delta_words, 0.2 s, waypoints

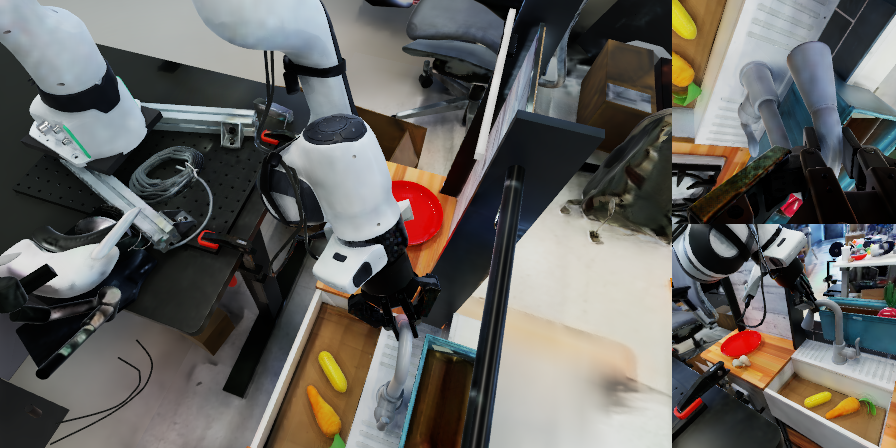R 107 612 195, 32 87 -38, 95 -30 13, 21. Camera 914, 0 84 54, 100 0 0

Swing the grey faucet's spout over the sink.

R left 12 down 1 near 1 ccw 11 close 21
